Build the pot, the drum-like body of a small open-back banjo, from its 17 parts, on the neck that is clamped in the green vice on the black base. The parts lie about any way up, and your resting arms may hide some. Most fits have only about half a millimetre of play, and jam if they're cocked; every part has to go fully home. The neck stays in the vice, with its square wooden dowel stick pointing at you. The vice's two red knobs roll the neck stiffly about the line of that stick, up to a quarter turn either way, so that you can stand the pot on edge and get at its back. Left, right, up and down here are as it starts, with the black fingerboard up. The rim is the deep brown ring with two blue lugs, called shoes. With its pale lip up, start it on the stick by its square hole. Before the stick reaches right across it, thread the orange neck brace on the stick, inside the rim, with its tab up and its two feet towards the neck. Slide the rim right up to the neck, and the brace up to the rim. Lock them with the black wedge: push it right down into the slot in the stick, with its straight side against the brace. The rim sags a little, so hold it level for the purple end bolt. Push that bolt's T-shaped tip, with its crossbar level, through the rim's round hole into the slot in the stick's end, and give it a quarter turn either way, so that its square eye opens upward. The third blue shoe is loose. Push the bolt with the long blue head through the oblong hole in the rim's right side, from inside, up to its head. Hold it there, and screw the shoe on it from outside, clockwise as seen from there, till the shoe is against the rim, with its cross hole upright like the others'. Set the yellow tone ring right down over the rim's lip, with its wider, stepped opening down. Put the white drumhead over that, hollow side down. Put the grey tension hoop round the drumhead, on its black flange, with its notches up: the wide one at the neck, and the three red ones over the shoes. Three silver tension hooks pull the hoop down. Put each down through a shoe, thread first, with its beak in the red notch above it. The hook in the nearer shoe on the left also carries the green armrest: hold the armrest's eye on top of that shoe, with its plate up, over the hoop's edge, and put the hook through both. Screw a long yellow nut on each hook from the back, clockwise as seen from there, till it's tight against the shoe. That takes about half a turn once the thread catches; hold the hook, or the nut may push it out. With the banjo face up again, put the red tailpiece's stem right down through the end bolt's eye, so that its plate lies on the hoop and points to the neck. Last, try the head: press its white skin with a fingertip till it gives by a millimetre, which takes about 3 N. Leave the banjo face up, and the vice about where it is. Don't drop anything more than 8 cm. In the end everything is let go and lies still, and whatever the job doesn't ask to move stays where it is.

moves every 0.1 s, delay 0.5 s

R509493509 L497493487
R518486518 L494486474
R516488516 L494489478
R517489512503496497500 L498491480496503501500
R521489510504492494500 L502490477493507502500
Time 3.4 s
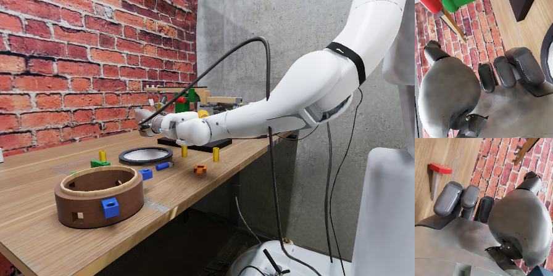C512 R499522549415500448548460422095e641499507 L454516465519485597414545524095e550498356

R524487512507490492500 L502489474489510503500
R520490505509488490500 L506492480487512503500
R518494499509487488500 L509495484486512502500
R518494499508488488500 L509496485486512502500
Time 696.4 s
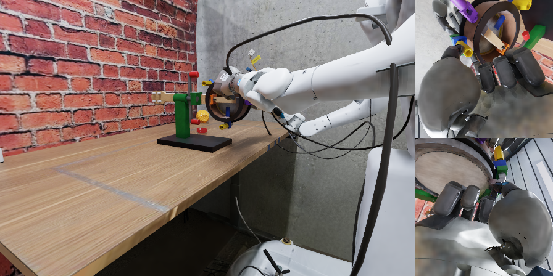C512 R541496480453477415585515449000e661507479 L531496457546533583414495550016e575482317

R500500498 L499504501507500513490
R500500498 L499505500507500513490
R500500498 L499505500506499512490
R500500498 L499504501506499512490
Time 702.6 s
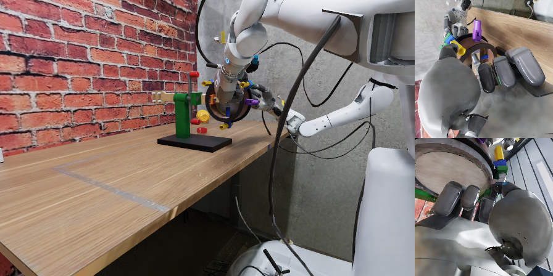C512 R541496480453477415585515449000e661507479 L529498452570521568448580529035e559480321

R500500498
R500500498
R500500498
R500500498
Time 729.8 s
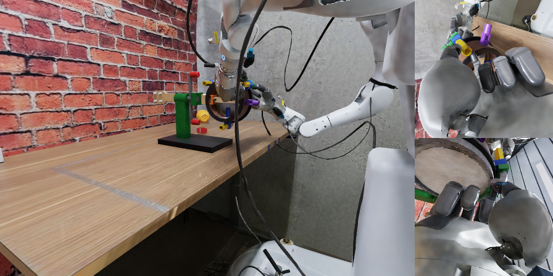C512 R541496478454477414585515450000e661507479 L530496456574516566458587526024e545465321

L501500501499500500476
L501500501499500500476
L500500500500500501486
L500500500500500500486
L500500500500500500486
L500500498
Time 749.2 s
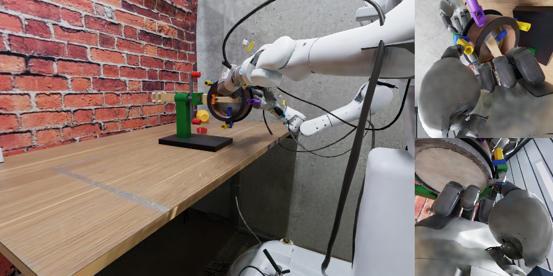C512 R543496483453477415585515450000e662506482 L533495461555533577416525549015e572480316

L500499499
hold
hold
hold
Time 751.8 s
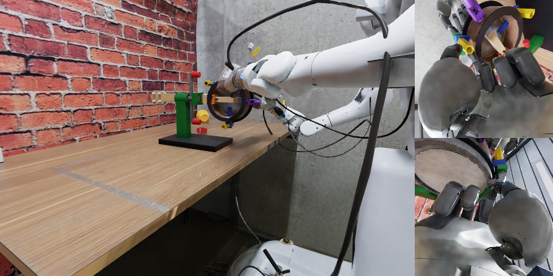C512 R543496483454477414585515450000e662506482 L534495461551534579414510551022e573481316

L495502491
L495502492
L495502493
L495503493
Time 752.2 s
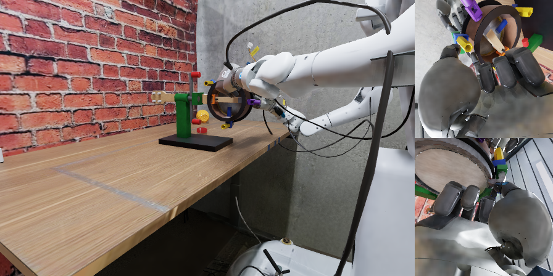C512 R543496483454477414585515450000e662506482 L533494459551534579414509551026e574480315

L496502493
L497502494
L498502497
L499503499
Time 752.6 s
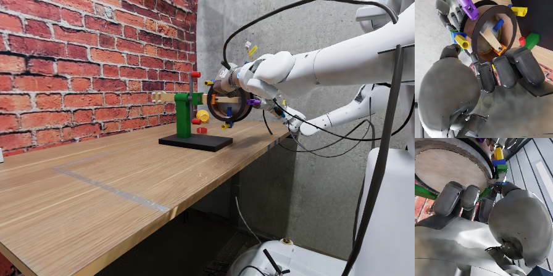C512 R543496483454477414585515450000e662506482 L531494456551534579414509551026e574478314

L500502500
hold
hold
hold
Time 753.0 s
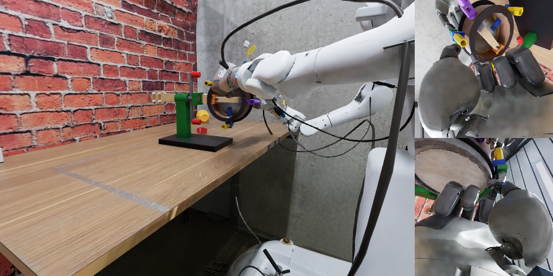C512 R543496483454477414585515450000e663506482 L529494454551534579414509551026e575477313

hold
R507500514 L495500492498502502500
R513501527501500499500 L490498485496504505500
R510501525 L489497488497503505500
R501502527506498494500 L494495497495505508500
R496504532510494489500 L498494503493509512500
R493501538512495487500 L497489507492510515500
R491499533511495487500 L498488509492510516500
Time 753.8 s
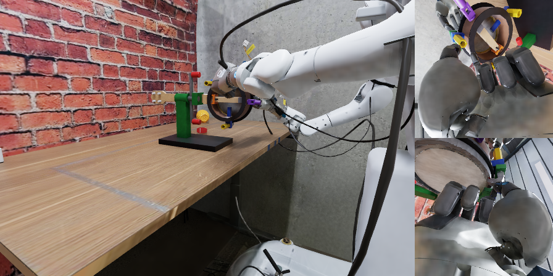C512 R545496485455477414586515451000e663505484 L529494452552536577415509553026e574476312

R490500528511495487500 L499488511491509516500
R489500528511496487500 L500488512491509516500
R489499528511497486500 L501487512492509516500
R489499527511498486500 L502487512492508516500
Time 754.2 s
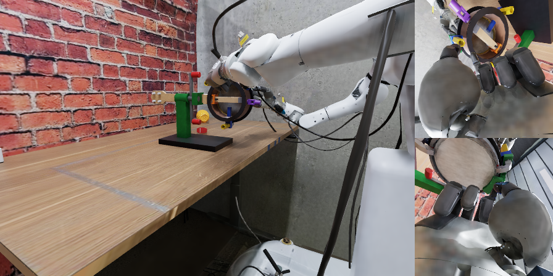C512 R546499496457490410590509457000e666501495 L527493451554549569420504560026e567471312

R489499526511499486500 L503488512491508516500
R489499525511500486500 L504488513491508516500e477496513
R489498526511501486500 L504488513491506517500e479502515
R488497526511502486500 L505485515493506517500
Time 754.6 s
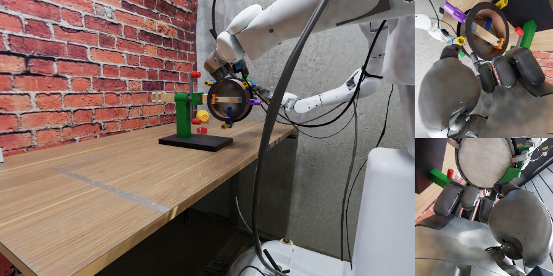C512 R542501506464512407593496464000e668492509 L527490454549568554429496570026e556464314

R489497526511503487500 L507484515492506517500
R489497525512504487500 L506486515492505518500e473501522
R489497525512505487500 L508484515492504518500e474514528
R490496525512506488500 L511481517494504517500
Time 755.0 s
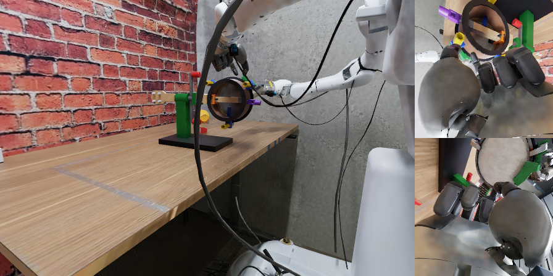C512 R538504515471532410591481464000e668482520 L528487459537584539438492578026e545458318

R490497525512507489500 L508485512497503511500
R491498524512508490500 L505492506500502504500
R494495514507505495500e495497503 L500498502
R495495512506504496500e496501501 Le502510503
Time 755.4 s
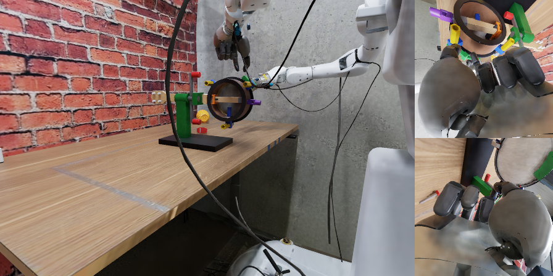C512 R534506526477554419583468455000e667470528 L530483464515596523446489583026e535457325

R494497513506506495500 Le502511504
R494496514507506496500
R495495508505503498500
R497497507504503498500
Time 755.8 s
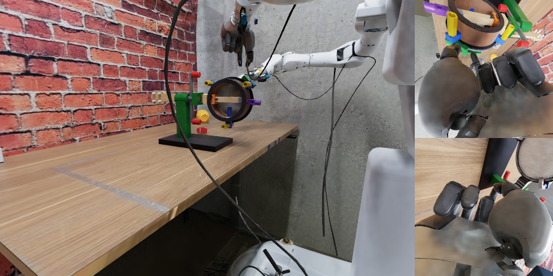C512 R531506534478567429574464443000e665463532 L532479467507598520450486585026e529459332

R497497508504504499500e498506498
R497497508504504499500e497508498
R497497506503504499500 Le502506502
R498497506504503499500 Le502507502
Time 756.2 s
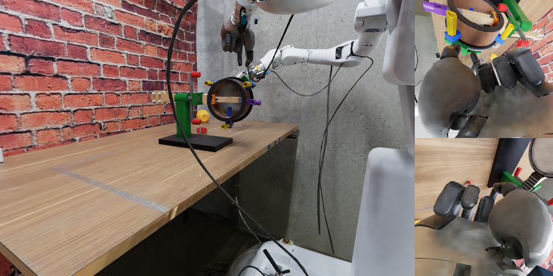C512 R530507539479574437567464435000e664463533 L532479467507598521450485585026e530461332

R497496507504503499500
R497497505503502499500
R498497503e497505499
R498496501e499505498
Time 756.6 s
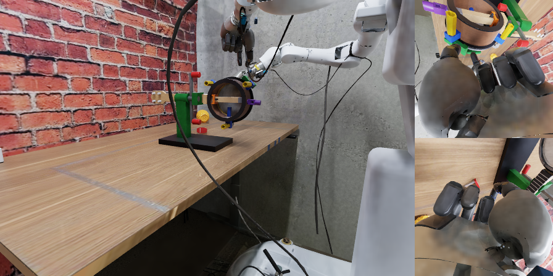C512 R530507542478579442563466430000e663463533 L532479467506598521450485585026e530462332

R498497500
R499497500
R499497500
R499498500
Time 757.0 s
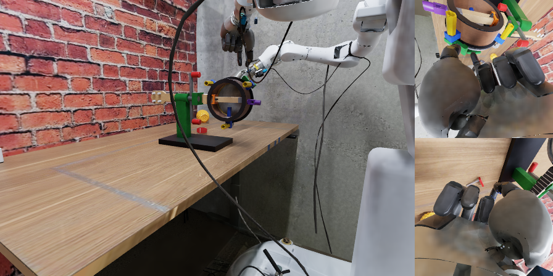C512 R529507545478582447560468427000e662463534 L532479467507598521450485585026e530463333

R499497500
R499497500
R499497500
R499498500
R499498500
R499498500
R499498500
R499498500
R500498500
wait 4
L501500509496503496500
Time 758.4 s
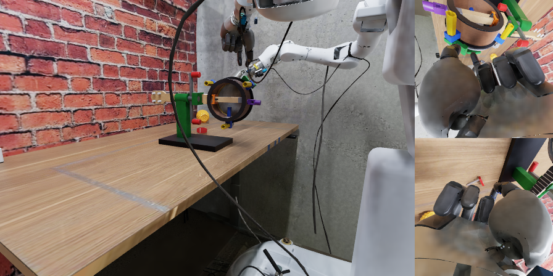C512 R529507544478582447560468426000e661464533 L532479467507598521450485585026e530463333

L502500519491506491500
L502496526489507492500
L501495526488507495500
L502496524487507497500
L501497523486507499500
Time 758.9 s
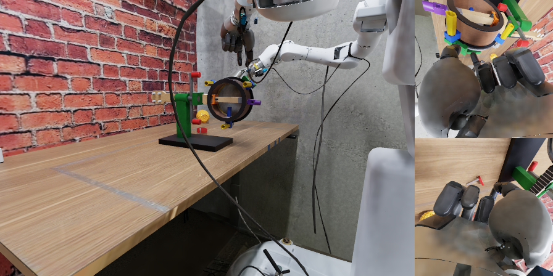C512 R529506544478582447560468426000e662464533 L532480468509598518450489586026e527464338

L502497521485506502500
L501498518486505503500e480464543
L501498511491503502500e486466523
L498500508492502504500
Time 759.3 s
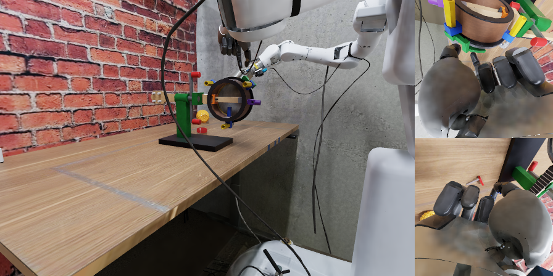C512 R529506544478582447560468426000e662464533 L533479476519598502458507590026e518465355

L500501508491502504500
L502501509491503504500e493470524
L500500506494501503500e493469511
L498500505494501504500
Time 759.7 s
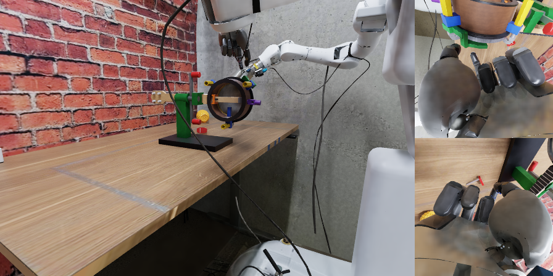C512 R529506544478582447560468426000e662464533 L534479483518597482465524591026e511457374

L499502506492501505500
L501503507491502505500e499470524
L500502505494501503500e498470513
L497500502498500503500
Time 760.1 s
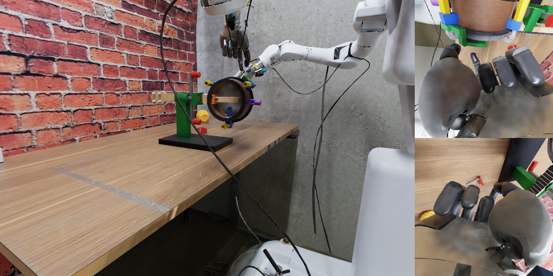C512 R529506544478582447560468426000e662464533 L535479486513595470467532589026e508447382

L498499500
hold
hold
hold
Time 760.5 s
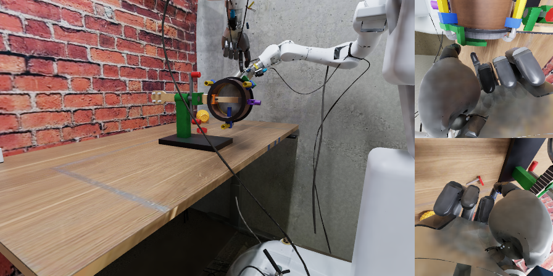C512 R529506544478582447560468426000e662464533 L535480488507592461467540586026e507438389

hold
hold
hold
hold
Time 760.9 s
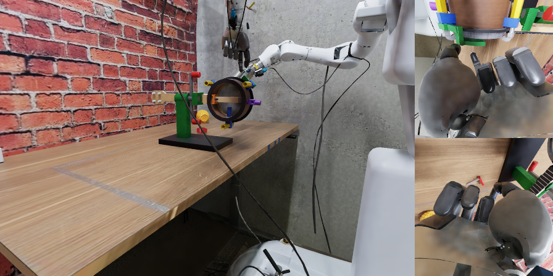C512 R529506544478582447560468426000e662464533 L535480488506591460466540585026e507435389

L496498501502494494514
L493495502504489488514
L490494501504487486508e498501481
L490495501503487486500e498498481
L488495500503486487500
L489496500503486487500
L490497499502486486500
L491498498502486486500
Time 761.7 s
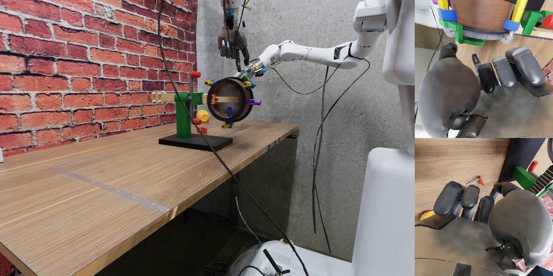C512 R529506544478582447560468426000e662464533 L534479489519591464462541583038e507436386

L489499498501485487500
L489499497501486487500e501507485
L490499497501486487500
L488500497501485487500
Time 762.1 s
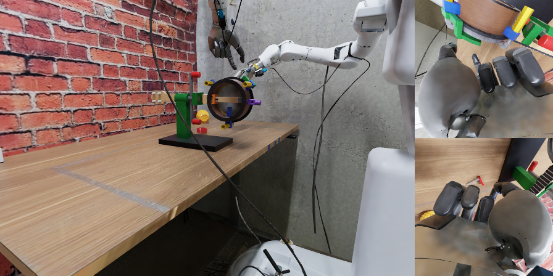C512 R529506544478582447560468426000e662464533 L530476489542587474455545577039e506437379

L489500497500486487500
L489500496500486487500
L488500496500485487500
L487501495499485487500
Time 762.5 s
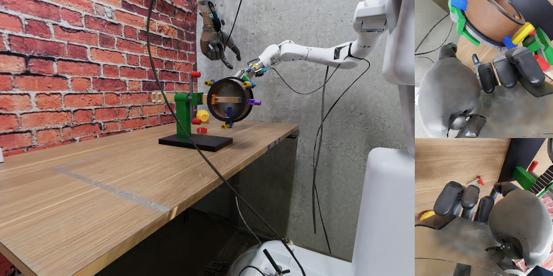C512 R529506544478582447560468426000e662464533 L526475488562577486449553568039e507441374

L488501495499485488500
L487500496499485488500
L487501495499485488500
L487501495499485488500
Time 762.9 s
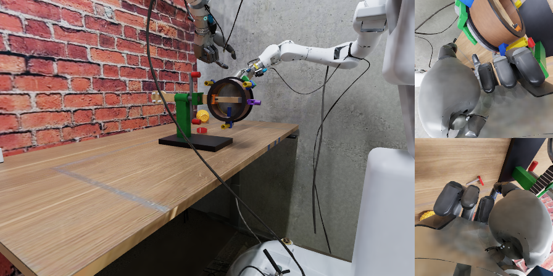C512 R529506544478582447560468426000e662464533 L521475487576565500447562557039e508444369

L485502494499484488500
L485501495499484488500
L484502495498484489500
L484501495498484489500
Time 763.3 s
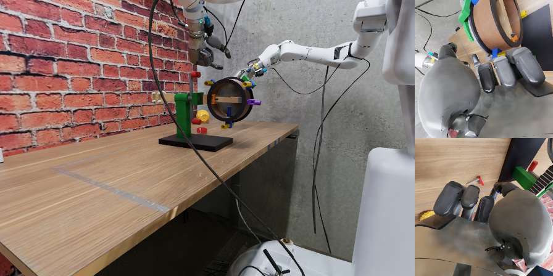C512 R529506544478582447560468426000e662464533 L516475485584551517447572545039e509448365

L483502495498484489500e503509499
L482502495498484489500e501501495
L480503495497483490500
L478504494496483490500
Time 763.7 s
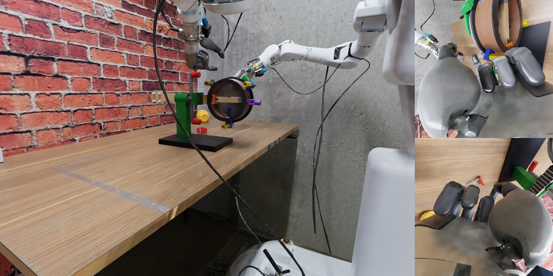C512 R529506544478582447560468426000e662464533 L510476483586538535451581531039e511453363

L477504494496483490500
L475505494496483491500
L476506494495483491500
L477506494495483491500e498484490
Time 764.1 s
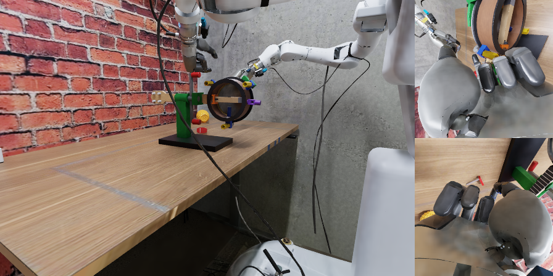C512 R529506544478582447560468426000e662464533 L504477482581526553459589518039e512456362

L477506496495483491500e497477488
L476509495493484492500
L479510499493484491500
L482508502494485492500
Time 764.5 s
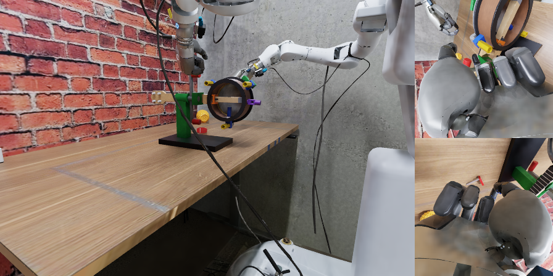C512 R529506544478582447560468426000e662464533 L496478479569520569469595504039e512453360

L489506502496491495500e497482500
L497504505498496498500e497482500
L500503507
L504503509499499499500
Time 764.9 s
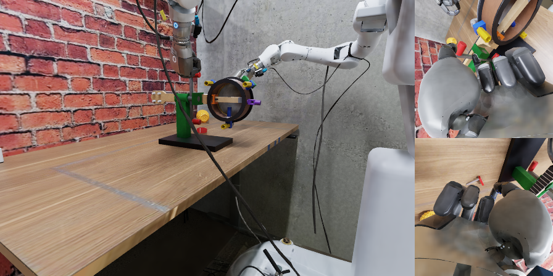C512 R529506544478582447560468426000e662464533 L487480478554517582482598491039e511447357

L503502508
L502501508e497487503
L501501508500499499500e497485502
L501502506
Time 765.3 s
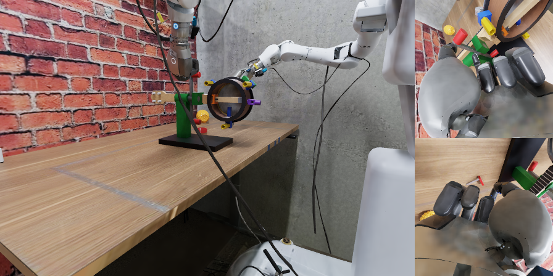C512 R529506544478582447560468426000e662464533 L483483480545518587489598485039e510442358

L501501503
L501500502
hold
hold
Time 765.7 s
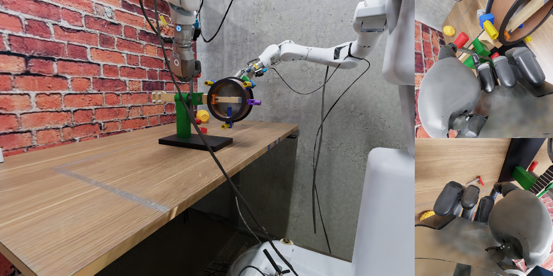C512 R529506544478582447560468426000e662464533 L485483483545518588491598484039e509440359

L503502510
L506503516
L507503516
L505503512e498491507
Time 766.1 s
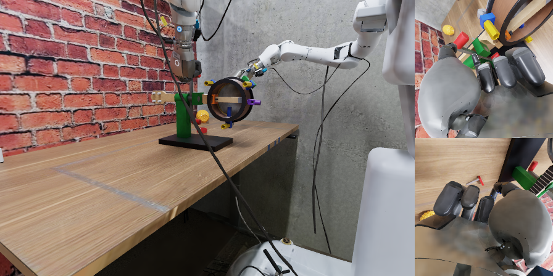C512 R529506544478582447560468426000e662464533 L485484483544519588491598484039e508438360

L503503510e498488506
L503502508
L503502508
L502501506
L501501505e499491503
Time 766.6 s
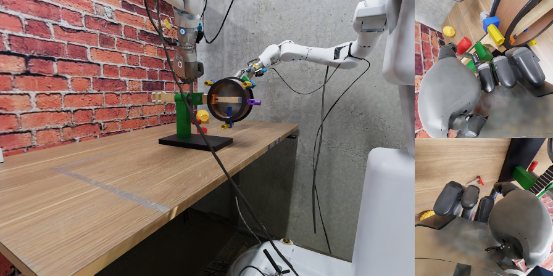C512 R529506544478582447560468426000e662464533 L487485489544518588491598484039e508438363

L501501506e499488503
L502501507
L503501505
L502500502
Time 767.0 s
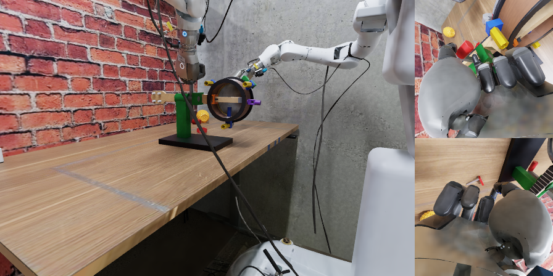C512 R529506544478582447560468426000e662464533 L488485492545518588491598484039e507436365

hold
hold
hold
hold
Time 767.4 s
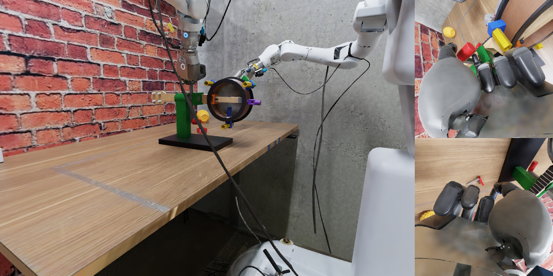C512 R529506544478582447560468426000e662464533 L489486494544519588491598484039e507433366

L500500501500499500460
L500500501500499500460
L501499501500500500481
L500500500500500500481
L500500500500500500481
hold
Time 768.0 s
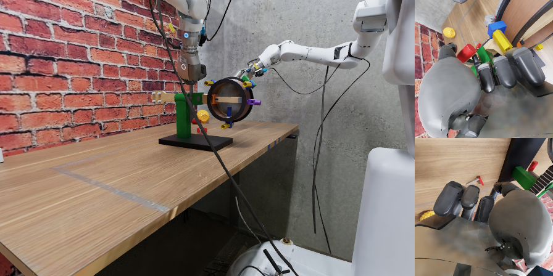C512 R529506544478582447560468426000e662464533 L489486494544519588491598484030e507433367

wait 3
L498500497502499499490
L496500494503498498490
L495501491504498498490
L493501488504497498490
L493502488504497498490
L493503488503497498490
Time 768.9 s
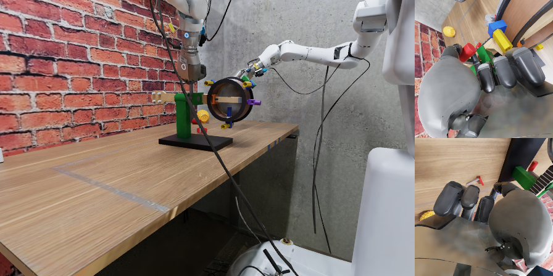C512 R529506544478582447560468426000e662464533 L489486494543518588491598484022e507433366

L493503488503497498490e504500485
L493504488503497499490
L492505487503497499490
L493505487503497498490
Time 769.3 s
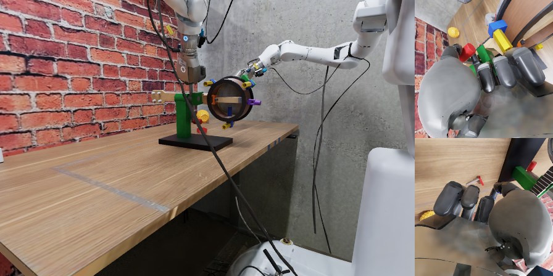C512 R529506544478582447560468426000e662464533 L487486492541512590495599490022e508435362

L493506488503497498490
L493507488503497498490
L493508488503497498490
L492509487503497498490
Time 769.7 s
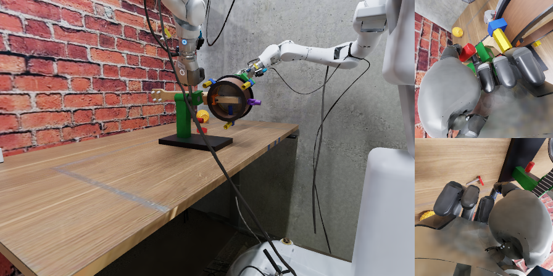C512 R529506544478582447560468426000e662464533 L486487489538506592497600495022e509436356

L492510487503497498490
L492511486502497498490
L492511487502497498490
L492512487502497498490
